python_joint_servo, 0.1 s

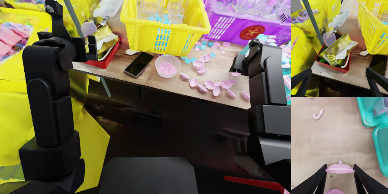R joints -25 21 -4 -78 -14 -11 83, 619 -402 24, 36 -13 -92, -34 -94 0, 47. L joints 14 -8 2 120 6 -1 -68, 581 239 210, 91 1 -40, -2 -100 -7, 99. Torso joints 100. Base. Camera 216 27 483, 50 -1 -87, 0 -100 1
right.servo_j([-0.441, 0.359, -0.066, -1.359, -0.250, -0.199, 1.445])
right.gripper.move(0.047)
left.servo_j([0.243, -0.144, 0.034, 2.102, 0.101, -0.021, -1.190])
left.gripper.move(0.099)
torso.move(0.100)
base.move(0.000, 0.000, 0.000)

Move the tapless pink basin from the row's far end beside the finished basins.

right.servo_j([-0.441, 0.360, -0.065, -1.359, -0.252, -0.199, 1.445])
right.gripper.move(0.044)
